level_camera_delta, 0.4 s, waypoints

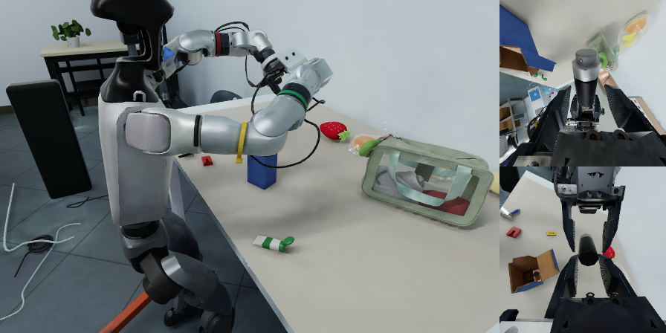R 121 226 778, -12 47 87, 83 -44 35, 29. L 116 234 809, 56 65 -51, 83 -44 35, 50. Camera 483, 0 50 86, 100 0 0

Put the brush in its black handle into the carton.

R497498498498496495471 L473472524497496503501
